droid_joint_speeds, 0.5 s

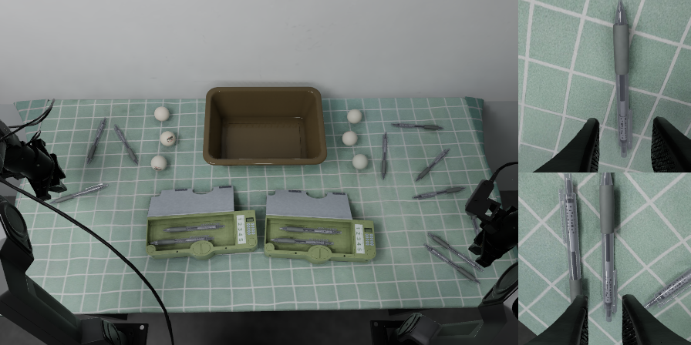R joints -45 91 -50 3 55 -92, 191 -472 95, -2 1 -100, 75 -67 -2, 19. L joints 30 116 -82 -6 62 -78, 351 457 87, 0 -7 -100, 95 31 -2, 28. Camera 4 12 871, 42 -2 -91, -2 -100 1

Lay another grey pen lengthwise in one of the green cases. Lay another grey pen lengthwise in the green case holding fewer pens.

[0.05, 0.28, 0.20, 0.02, -0.48, -0.02, 0.82, -0.06, 0.13, 0.22, -0.03, -0.36, -0.06, 0.72]
